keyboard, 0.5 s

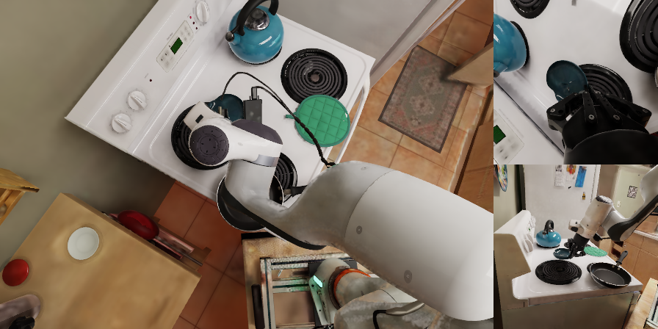R -61 679 268, 0 90 43, 2 43 -90, 7. Camera 749, 1 97 22, 100 -1 0

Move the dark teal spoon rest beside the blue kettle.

> d38 w47 x7
